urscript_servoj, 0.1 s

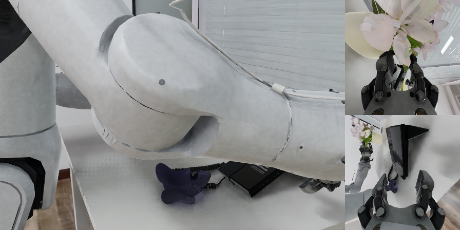R joints -51 -44 60 -54 15 -35 72, 473 -285 101, 26 84 -48, 34 -54 -77, 73. L joints 101 -88 -89 -97 8 -14 -11, 456 200 133, 97 -24 -4, -1 -18 98, 31. Camera 9 -720 379, 39 87 -29, 91 -41 0
servoj([-0.8911, -0.7706, 1.0506, -0.9470, 0.2687, -0.6135, 1.2538]) # right
rq_move(100) # right
servoj([1.7648, -1.5320, -1.5566, -1.6864, 0.1364, -0.2436, -0.1957]) # left
rq_move(189) # left

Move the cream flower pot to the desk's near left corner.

rq_move(97) # right
servoj([1.8411, -1.5110, -1.5768, -1.7358, 0.1118, -0.2730, -0.2144]) # left
rq_move(220) # left
